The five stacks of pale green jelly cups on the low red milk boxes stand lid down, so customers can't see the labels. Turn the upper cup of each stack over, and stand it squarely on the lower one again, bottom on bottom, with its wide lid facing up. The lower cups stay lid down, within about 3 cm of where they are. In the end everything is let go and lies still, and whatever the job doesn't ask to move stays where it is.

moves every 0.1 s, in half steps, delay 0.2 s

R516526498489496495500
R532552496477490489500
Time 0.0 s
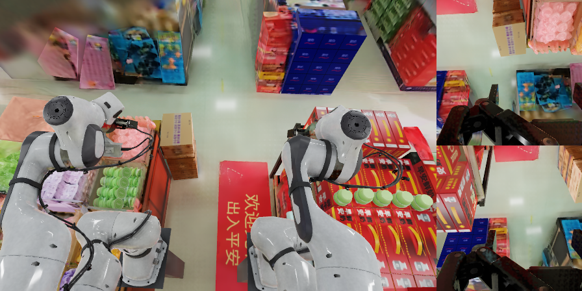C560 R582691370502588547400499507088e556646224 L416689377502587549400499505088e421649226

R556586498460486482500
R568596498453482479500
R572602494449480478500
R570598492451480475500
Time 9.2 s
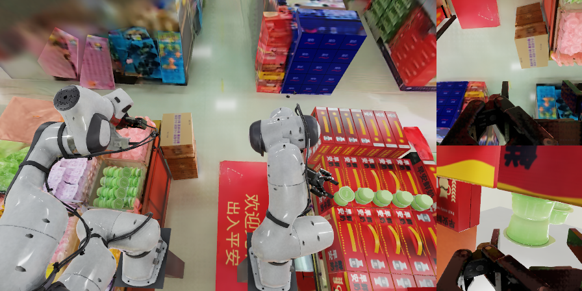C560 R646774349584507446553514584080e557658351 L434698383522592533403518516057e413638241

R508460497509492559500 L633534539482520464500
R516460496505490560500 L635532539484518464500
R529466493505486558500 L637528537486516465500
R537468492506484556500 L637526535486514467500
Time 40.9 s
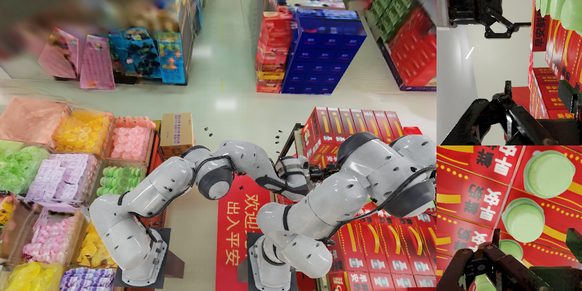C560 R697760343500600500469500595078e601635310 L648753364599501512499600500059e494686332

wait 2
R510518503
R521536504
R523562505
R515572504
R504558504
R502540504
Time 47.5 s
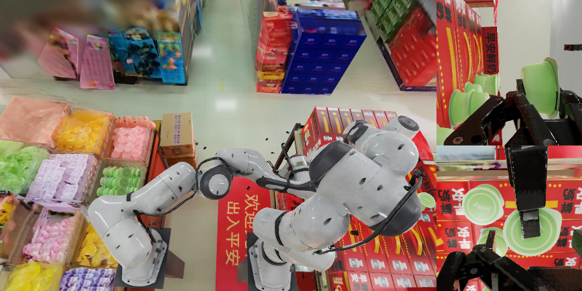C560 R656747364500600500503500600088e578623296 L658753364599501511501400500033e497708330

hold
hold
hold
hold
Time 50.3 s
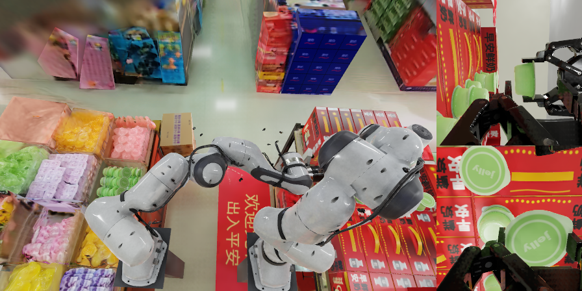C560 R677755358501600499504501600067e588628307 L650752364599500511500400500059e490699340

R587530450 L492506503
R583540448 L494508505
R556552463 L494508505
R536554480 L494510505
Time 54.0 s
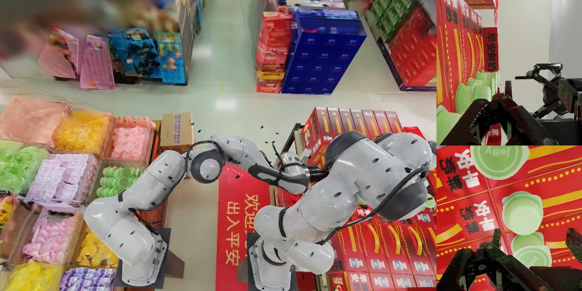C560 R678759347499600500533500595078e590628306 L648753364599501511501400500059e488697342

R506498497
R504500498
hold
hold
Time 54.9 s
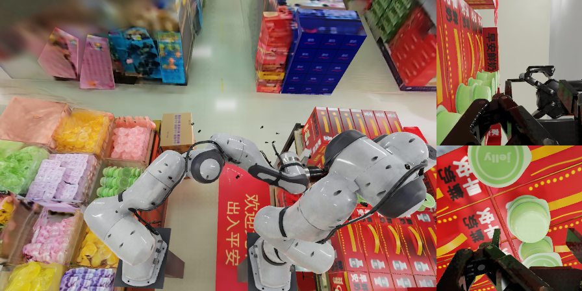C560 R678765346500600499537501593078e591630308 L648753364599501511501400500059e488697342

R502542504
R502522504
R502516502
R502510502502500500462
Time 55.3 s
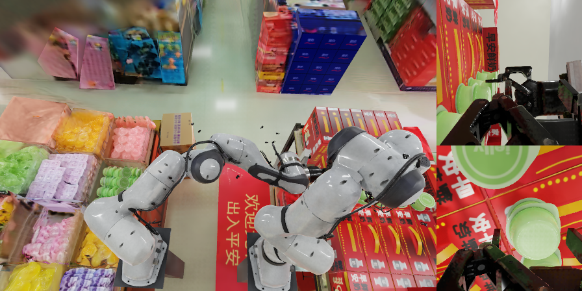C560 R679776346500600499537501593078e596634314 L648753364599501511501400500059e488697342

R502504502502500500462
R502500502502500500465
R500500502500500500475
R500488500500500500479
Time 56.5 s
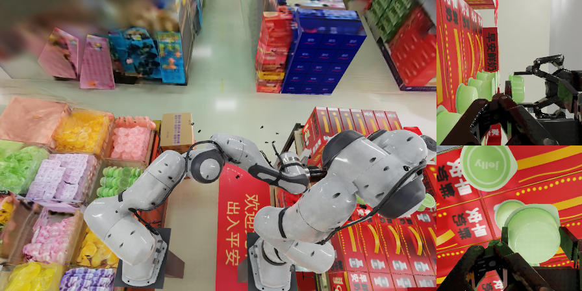C560 R675757355500600500525500597061e588628306 L648753364599501511501400500059e488697342

R442500523502476498490
R474498499502488498490
R492498499
hold
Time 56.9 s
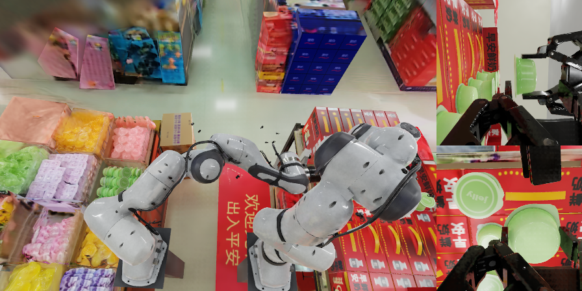C560 R661756363500600500503500600061e583626304 L648753364599501511501400500059e488697342

R504500500
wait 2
R492494499 L518500500
R482488500 L534500498
R474488501 L544500497
R474494499 L542500497
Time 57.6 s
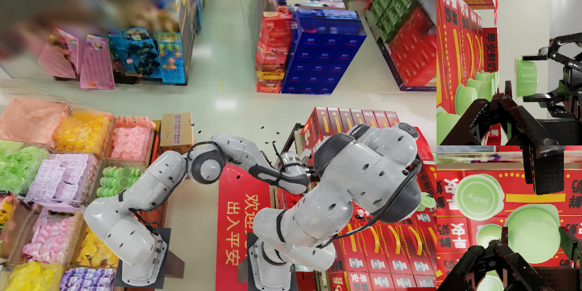C560 R661755363500600500503500600061e582625303 L650752364599500511500400500059e490698341

R482502498 L529500505
R486500500 L519502504
R492498501 L510502501500500500460
R494498501 L506500501500500500460
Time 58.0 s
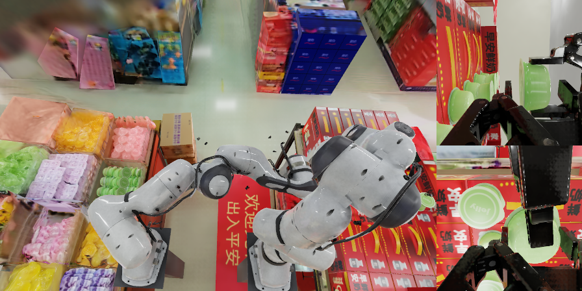C560 R657754363500600500503500600061e580624300 L657753363599501511501400500059e496704332

R496500500 L502498502500500500460
R496500500 L502498500500500500469
R496500500500500500527 L500500502500500500479
R496498500500500502527 L500500500500500500482
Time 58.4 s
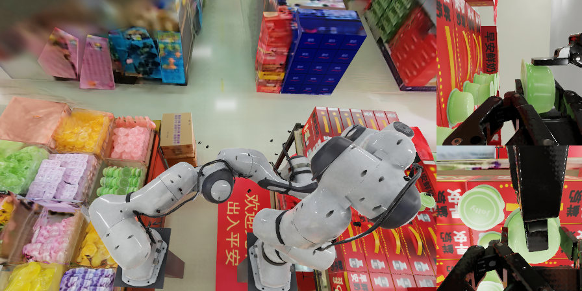C560 R657754363500600500503500600061e580624300 L658753364599501511501400500033e498705329

R496490500500500502527 L500500500500500500482
R498482500500500500518 L500498500500500498482
R500470500500500500509 L500498500520500502490
R500466498 L500498500539500504490e505488493
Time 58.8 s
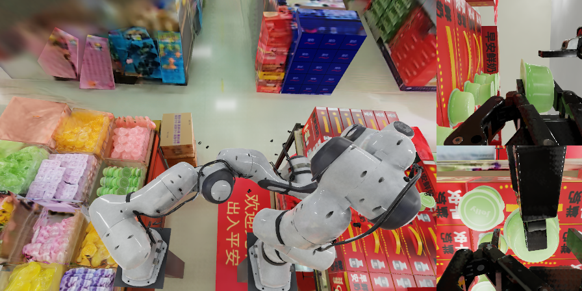C560 R656753363500600500503500600083e579624299 L658753364599501511501400500033e498705329

R500470500 L500498500576500509490
R500480498 L502496498606500512490
R500494498 L500500500616498513490
L498502502618498513490
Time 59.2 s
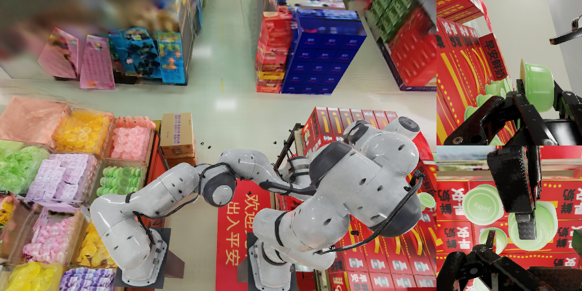C560 R656747363500600500503500600088e578623296 L659752364599501511506414450033e499703328

L498502500620498512490
L498498498622500514490
L498500500626500514490
L498500502626498514490
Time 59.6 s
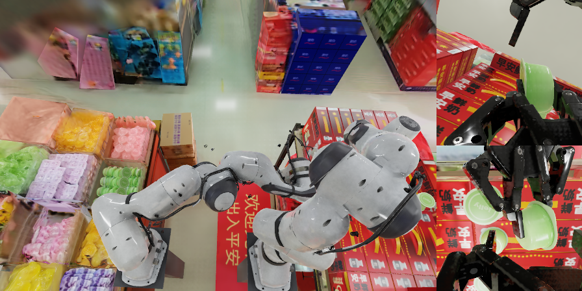C560 R656747363500600500503500600088e577622295 L659753363599500511511480403033e500701325

L498502502624498514490
L498502500627498516490
L498500502627498516490
L496500502626498514490
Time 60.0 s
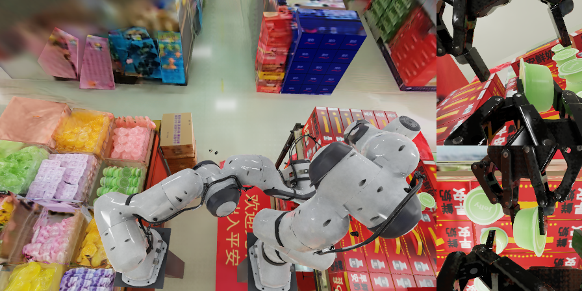C560 R656747363500600500503500600088e577622295 L659753363599501511508562422033e502699322

L496502502616500513490
L496502502606500512490
L496500504555498506490e497498506
L498500502512498501490e494500515
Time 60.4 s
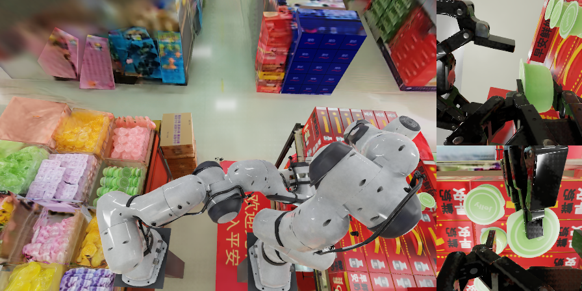C560 R656747363500600500503500600088e577623295 L659753363599501511500600495033e503697319

L495500511
L497502506
L501504494
hold
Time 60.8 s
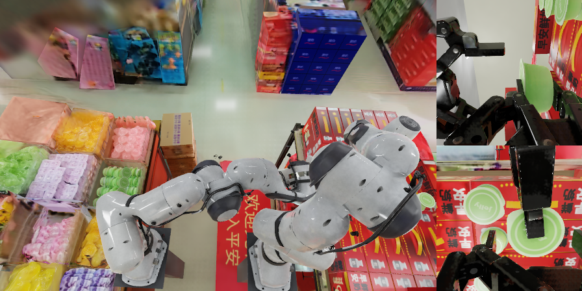C560 R656747363500600500503500600088e577623295 L658752364599500512500600500033e502697320

L497502506
hold
hold
hold
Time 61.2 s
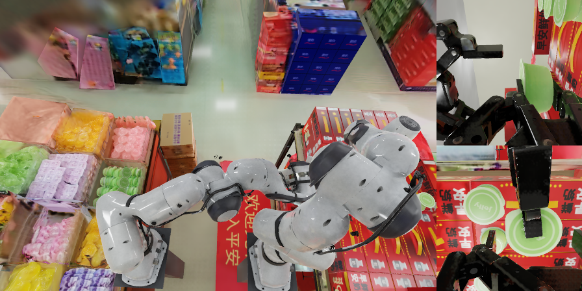C560 R656747363500600500503500600088e577623295 L658753364599500512500600500033e502697320

hold
hold
R504514502
R506528503
R507538505
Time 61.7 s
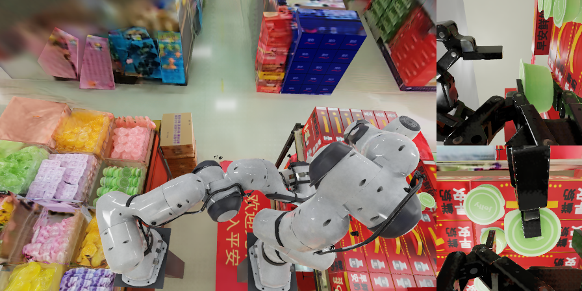C560 R656747363500600500503500600088e578623296 L658753364599500512500600500033e502697320

R502534504
R500520502502500500462
R498512500502500500462 Le494506515
R498504502500500500465 Le494508515
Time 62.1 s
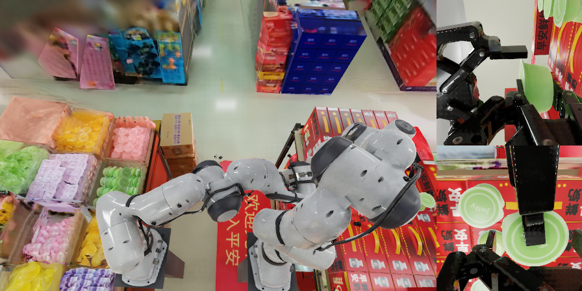C560 R657754364500600499503501600085e580624300 L658753364599500512500600500033e502697321

R500502502500500500475 L499500506
R500502500500500500483
R502502496500500500483 L504500496
R500502498500500500483 L502498500500500500526
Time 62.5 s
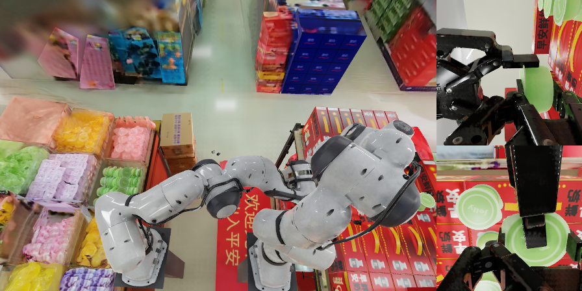C560 R657754364500600499503501600067e580624301 L658753364599500512500600500033e502697322

L500498502500500500526
R512502499 L492498501500500500526
R528498497 L484504500500500500517
R553498486 L468502500500500500508e476456537
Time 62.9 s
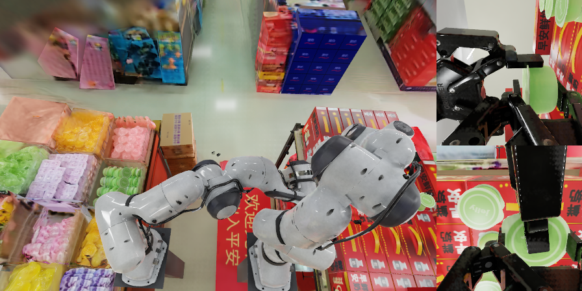C560 R657755364500600499503501600067e581624301 L658752364599500512500600500050e501696323

R564500475 L456498501e469444544
R573510451 L456496503
R575518435 L464500498
R561546433 L483504490
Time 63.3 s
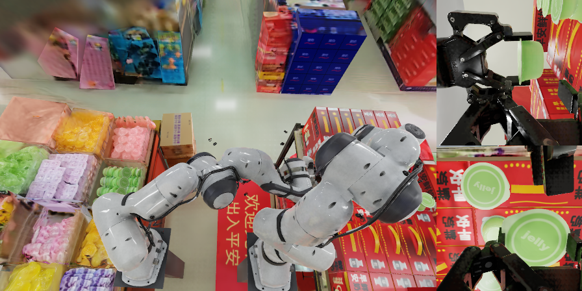C560 R668755359501600499503501600067e584626304 L652752365599500512500600500059e498690327

R546568444 L489500495
R521574473 L494498501
R511562491 L496500500
R502524504 Le493502513
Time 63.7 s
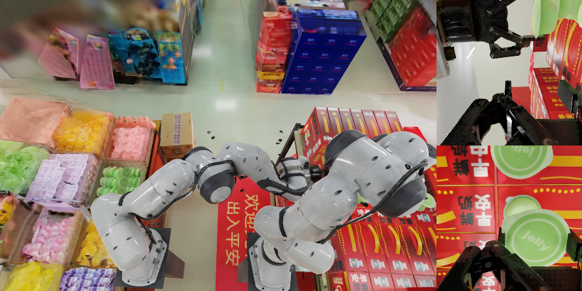C560 R679767346500600498503502600067e591630309 L649752364599500512500600500059e496686330

R502504502 Le493502511
R502494502
hold
L501498494
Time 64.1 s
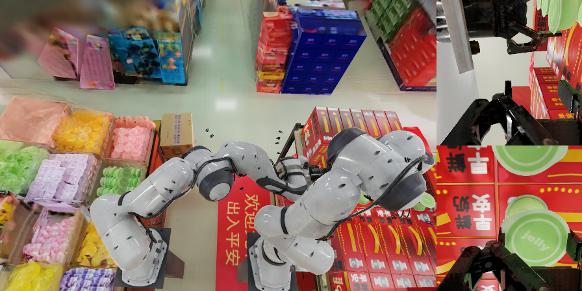C560 R680771346500600499503501600067e594632312 L648753364599500512500600500059e495686331

hold
L496500504
hold
hold
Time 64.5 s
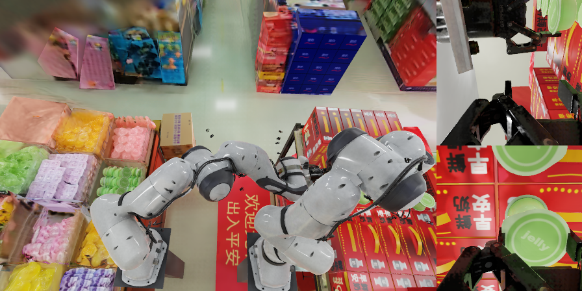C560 R680771346500600499503501600067e594632312 L648753364599500512500600500059e495686331

hold
hold
hold
hold
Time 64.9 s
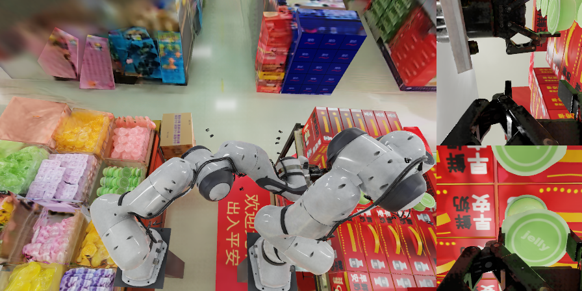C560 R680771346500600499503501600067e594632312 L648753364599500512500600500059e495685331

hold
R500512498 L492500499500500500529
R502524498 L486500500500500500529
R504530498 L472498501500500500526
R504524500 L466498502500500500517
R502512502 L462498500500500500508
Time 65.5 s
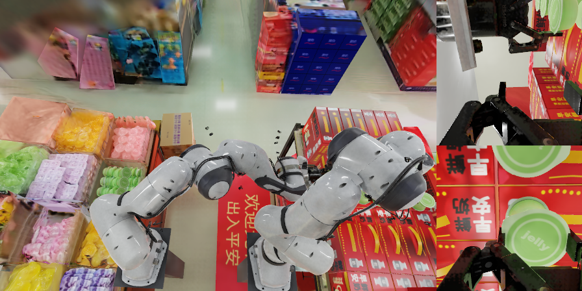C560 R679774346500600499503501600067e595633312 L646753364599500511500600500080e493683332

R502508502 L464500500
R502506500502500500519 L464500500e474478523
R502504500500500500519 L464500502e472480523
R504502500500500500519 L462498504
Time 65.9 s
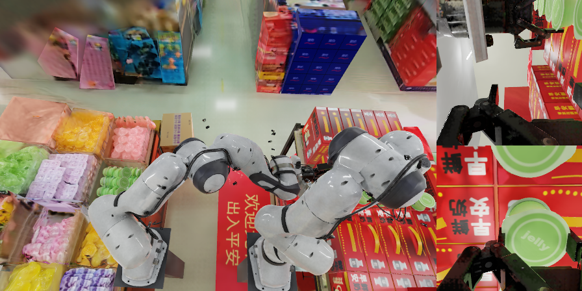C560 R679776346500600500503500600067e596634314 L638753364599501511499600500088e489677335

R502502500500500500510 L464498502
R500484500 L465498496
R500462500 L466498500
R500428498 L462500502
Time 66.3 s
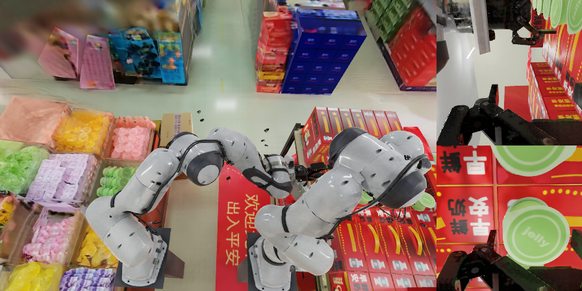C560 R680775346500600500503500600086e595633312 L631753364599501511499600500088e484673339

R498410496 L464500502
R498408496 L468500500
R498416498 L472498501
R500440496 L480498500e481494512
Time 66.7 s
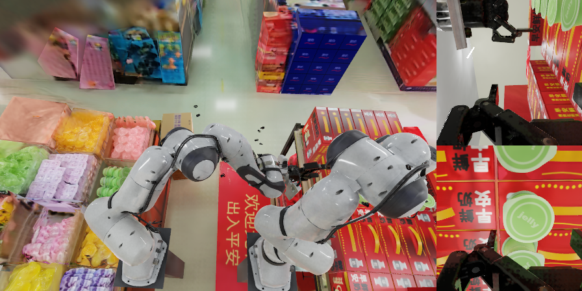C560 R680759346500600501503499600086e590629306 L624753365599501511499600500088e480669340

R500456496 L486498502e485498514
R498482498 L492500503
R498494500 L498504502
hold
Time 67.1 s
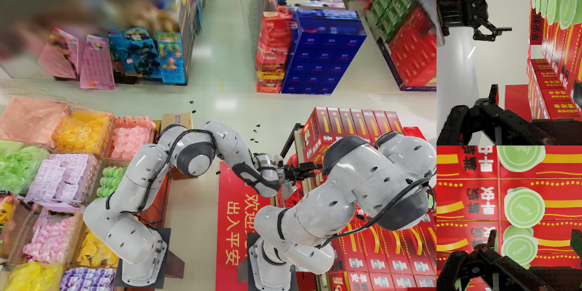C560 R680749346499600501503499600086e586626301 L620752365599500511500600500088e478667342

hold
hold
hold
hold
